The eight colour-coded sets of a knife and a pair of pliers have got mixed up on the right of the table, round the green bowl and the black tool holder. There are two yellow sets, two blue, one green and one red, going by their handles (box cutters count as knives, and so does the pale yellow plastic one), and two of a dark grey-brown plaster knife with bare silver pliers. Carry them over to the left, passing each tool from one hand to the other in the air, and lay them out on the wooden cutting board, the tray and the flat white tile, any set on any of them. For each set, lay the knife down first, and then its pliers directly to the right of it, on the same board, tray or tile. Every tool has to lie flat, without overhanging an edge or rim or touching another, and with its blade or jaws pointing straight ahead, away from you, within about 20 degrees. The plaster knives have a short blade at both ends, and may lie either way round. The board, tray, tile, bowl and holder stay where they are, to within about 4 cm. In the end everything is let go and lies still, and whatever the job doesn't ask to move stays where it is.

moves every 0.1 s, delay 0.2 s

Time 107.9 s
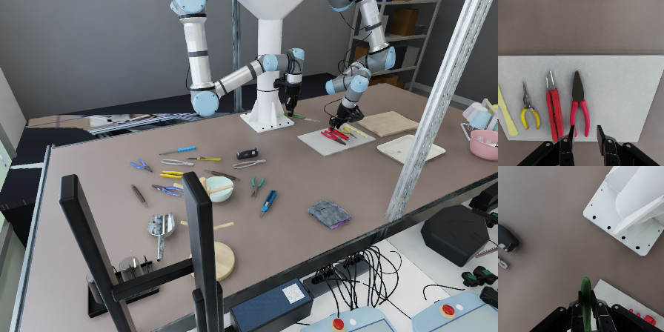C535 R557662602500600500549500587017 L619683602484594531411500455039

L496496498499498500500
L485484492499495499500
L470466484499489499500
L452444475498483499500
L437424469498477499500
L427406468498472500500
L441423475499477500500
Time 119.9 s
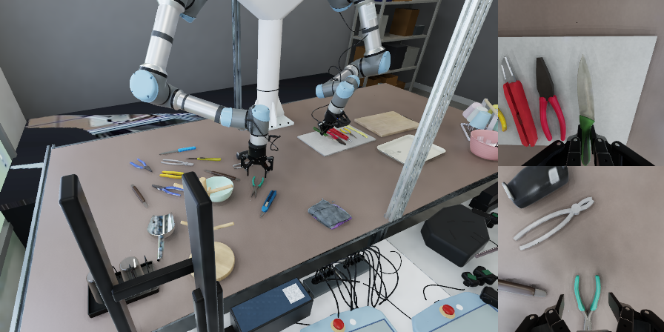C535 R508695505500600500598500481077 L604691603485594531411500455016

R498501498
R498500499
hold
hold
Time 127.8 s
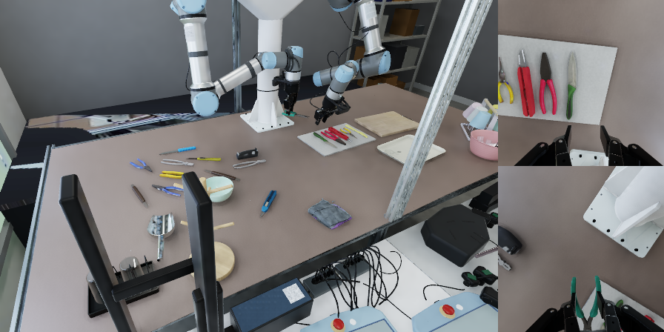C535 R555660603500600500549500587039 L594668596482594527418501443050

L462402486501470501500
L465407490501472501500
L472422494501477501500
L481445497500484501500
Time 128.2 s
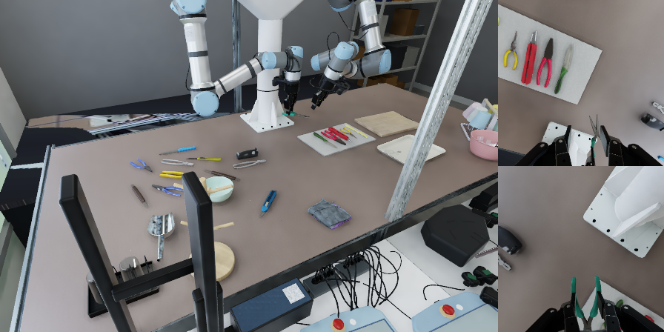C535 R555660603500600500549500587039 L584643590475594521437500423050

L489466499500490501500
L494481499500495501500
L497490500
L498494500
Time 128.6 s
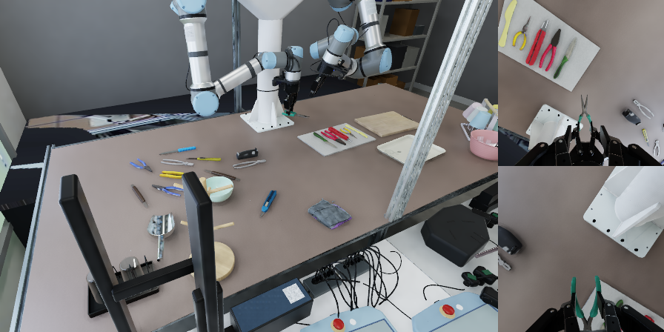C535 R555660603500600500549500587039 L579629589471594518450501414050

L498496500
L499497500
L499497500
L499497500
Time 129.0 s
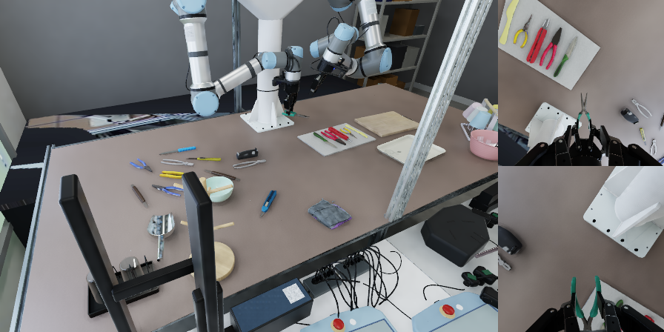C535 R555660603500600500549500587039 L578627589470594517451500413050

L499498499
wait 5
R506480496
R513461493
R518443489
R523430487500501500490
R524424486
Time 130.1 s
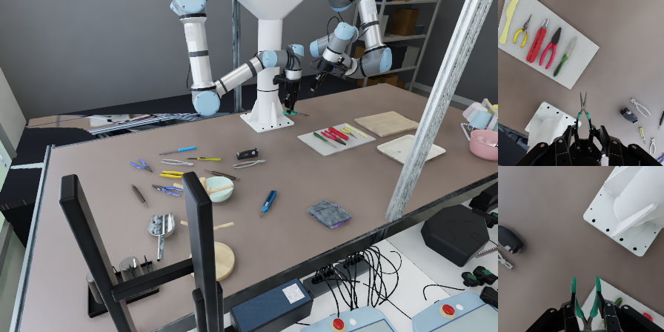C535 R556656602500600500549500587039 L578627589470594517451500413050

R525421485
R522431487
R518441490
R513457493
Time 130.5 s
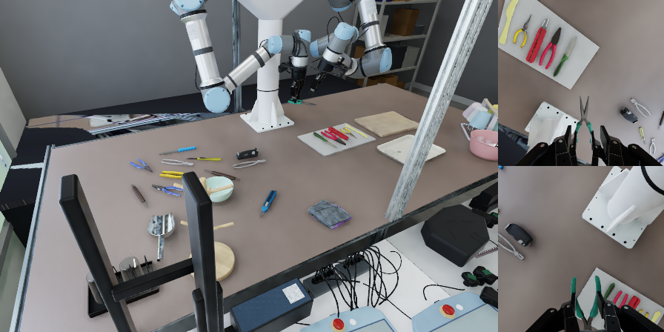C535 R562639599500600500550500587039 L578627589470594517451500413050

R508470495
R505482497
R503490498
R501495499
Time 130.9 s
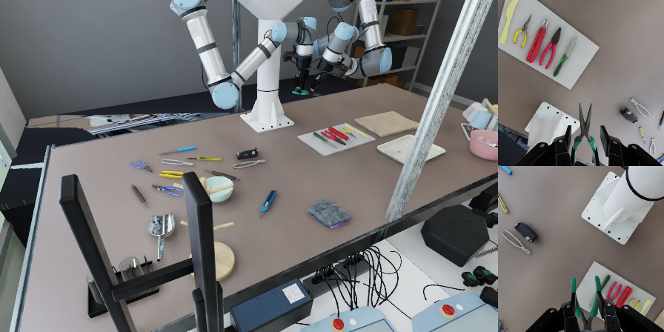C535 R565627597500600500550500586039 L578627589470594517451500413050

R501498499
R500499500
hold
L500500501500500500460
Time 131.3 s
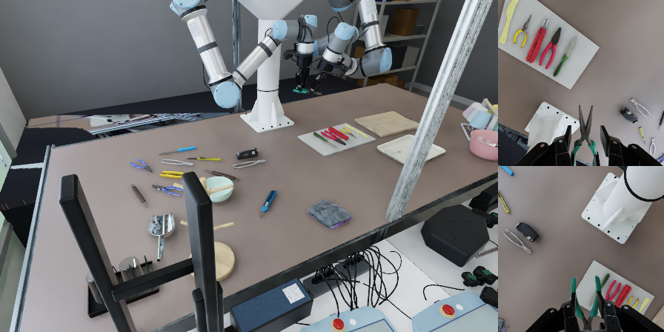C535 R566626596500600500550500586039 L578627589470594517451500413050

L500500501500500500460
L500500501500500500460
hold
L500500501500500500461
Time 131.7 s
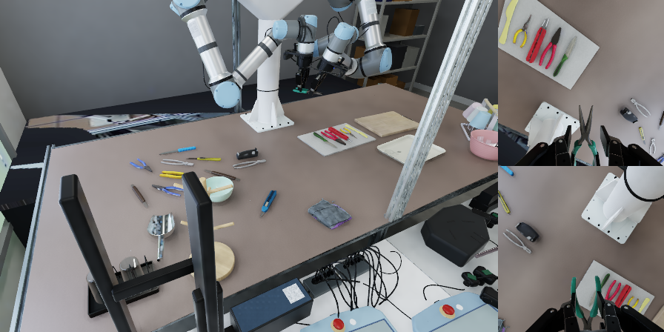C535 R566626596500600500550500586039 L578627589470594517451500413044

L500500500500500500473
L500500500500500500473
R500499500500500500530 L500500500500500500473
R500499500500501500530
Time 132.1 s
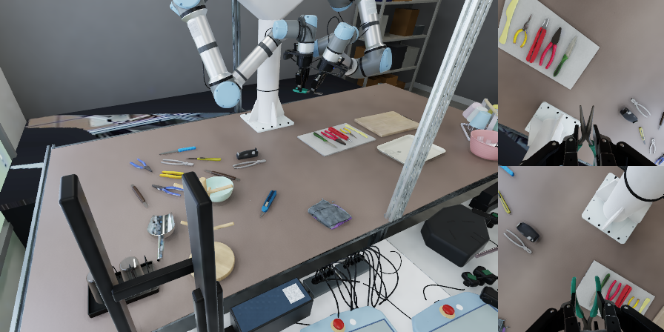C535 R566625596500600500550500586039 L578627589470594517451500413026

R500500500500501500530
R501500500500501499530
R500496500500500500521
R500492500500500500505
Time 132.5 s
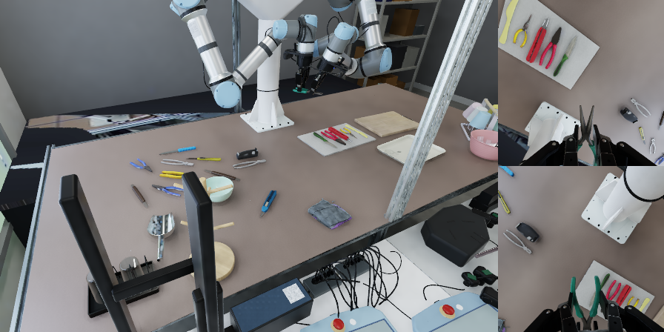C535 R566625596500600500551500586055 L578627589470594517451500413026

R500483499
R499474499
R500469499500500500474
R499466499500500500474
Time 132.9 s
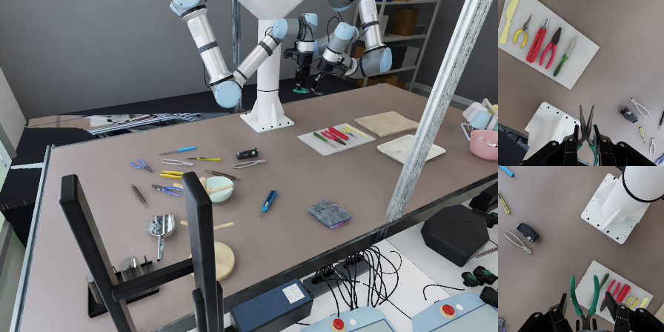C535 R566624596500600500551500586068 L578627589470594517451500413026

R499474499500500500474
R499482499
R499490499500500500491
R500495499
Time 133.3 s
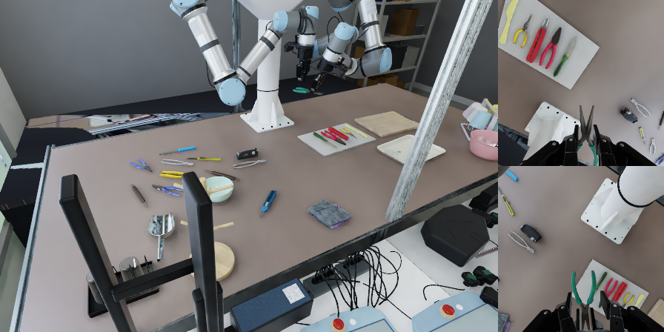C535 R566616596500600500550500586047 L578627589470594517451500413026

R500498499
hold
hold
R500502499
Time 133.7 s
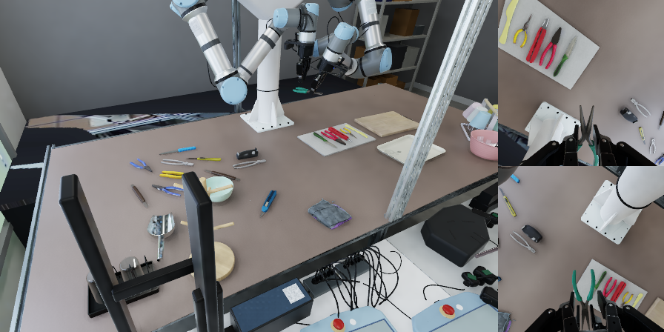C535 R566614596500600500550500586043 L578627589470594517451500413026

R500502499
R500502499 L503516498500504500490
R500502499 L511553496500512500490
R499502499 L520591496500520500490
L523601498500522500490
L519583500500517500490
L513556501500512500490
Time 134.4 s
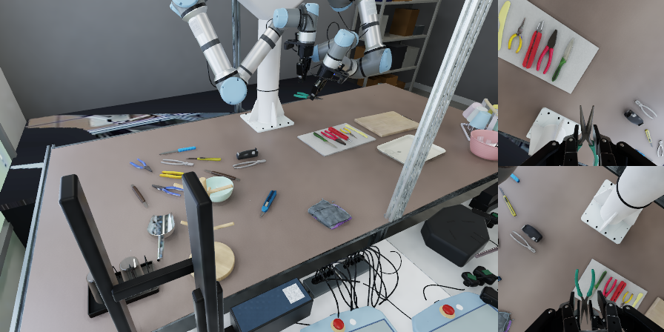C535 R566614596500600500550500586043 L580637588472594519444500417026

L507532501500506500490
L503516501500503500490
L501508501
L501504501
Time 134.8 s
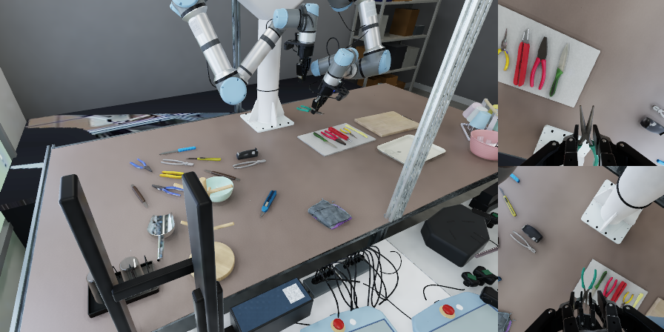C535 R566614596500600500550500586043 L584652588474594522435500424026

L500502501
hold
hold
hold
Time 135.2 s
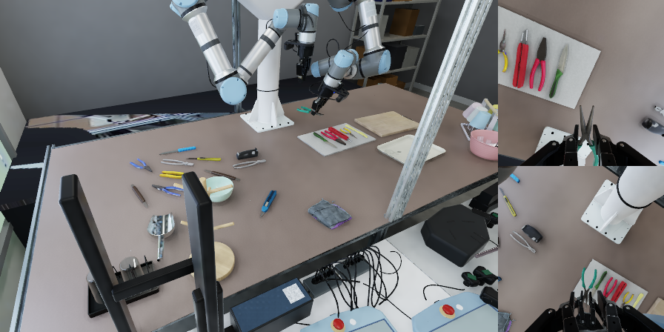C535 R566614596500600500550500586043 L584654588474594523434500425026

hold
L502508498500503500490
L507529495500509499490
L515558491499517499490
L523585491499525499490
L530603493500530500490
L533606497500531500490
L530590500501526501490
